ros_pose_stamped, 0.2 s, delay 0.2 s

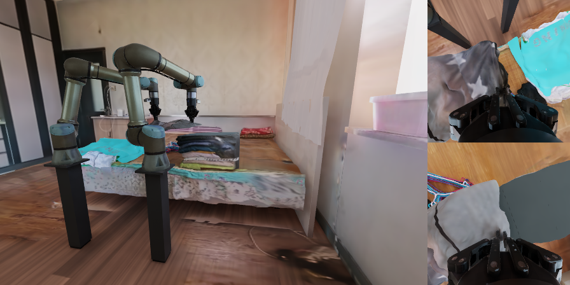R 459 -371 347, -1 1 -100, -39 -92 0, 11. L 510 -38 359, 3 -1 -100, 39 92 0, 11. Camera -887 -803 438, 97 18 -18, 19 -98 0
right_pose: {position: {x: 0.4590, y: -0.3707, z: 0.3473}, orientation: {x: -0.980, y: 0.199, z: 0.006, w: 0.002}}
right_gripper: {position: 0.0109}
left_pose: {position: {x: 0.5099, y: -0.0383, z: 0.3593}, orientation: {x: 0.198, y: 0.980, z: -0.001, w: 0.013}}
left_gripper: {position: 0.0108}

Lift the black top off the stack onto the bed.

right_pose: {position: {x: 0.4591, y: -0.3419, z: 0.3459}, orientation: {x: -0.981, y: 0.195, z: 0.006, w: 0.002}}
right_gripper: {position: 0.0000}
left_pose: {position: {x: 0.5097, y: -0.0094, z: 0.3609}, orientation: {x: 0.197, y: 0.980, z: -0.002, w: 0.014}}
left_gripper: {position: 0.0004}
